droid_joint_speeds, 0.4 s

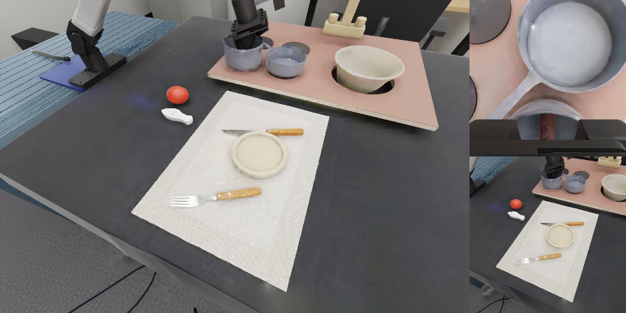R joints 21 136 123 -58 0 0, 469 176 68, 31 11 -94, 36 -93 1, 17. Camera 702 -397 373, -25 54 -81, 91 41 -2

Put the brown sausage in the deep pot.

[0.01, 0.02, 0.04, -0.03, 0.02, 0.00, 0.63]
